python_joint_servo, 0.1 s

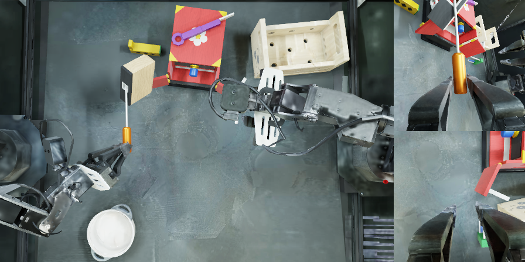R joints -18 -12 28 5 49 -13, 97 -113 189, 6 40 -92, 99 -11 2, 22. L joints -32 -12 50 -104 -70 -4, 18 146 193, 68 -61 -41, -6 -60 80, 17. Camera 3 4 952, 7 -2 -100, 0 -100 2
right.servo_j([-0.313, -0.206, 0.490, 0.086, 0.862, -0.232])
right.gripper.move(0.022)
left.servo_j([-0.566, -0.208, 0.879, -1.813, -1.215, -0.078])
left.gripper.move(0.017)

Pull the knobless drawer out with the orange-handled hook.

right.servo_j([-0.295, -0.356, 0.679, 0.134, 0.755, -0.260])
left.servo_j([-0.596, -0.175, 0.837, -1.820, -1.264, -0.026])
left.gripper.move(0.000)
